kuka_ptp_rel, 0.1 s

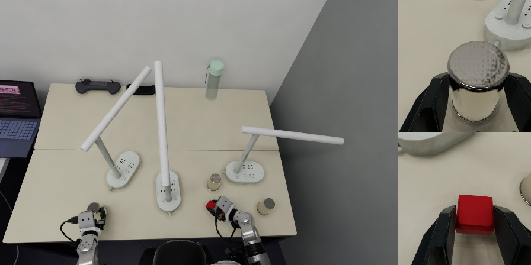R joints -3 -44 5 -13 21 24 48, 256 -146 33, 51 68 -52, 80 -60 -1, 33. L joints 20 31 34 -30 -35 42 -11, 251 300 68, 90 9 -43, 10 -99 0, 49. Camera 4 0 1023, 52 -10 -85, -7 -99 8

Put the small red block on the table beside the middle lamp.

R: PTP_REL {A1 -0.11, A2 0.43, A3 0.47, A4 1.00, A5 -0.50, A6 -0.91, A7 0.04}
R: GRIP(20.4)
L: GRIP(36.6)
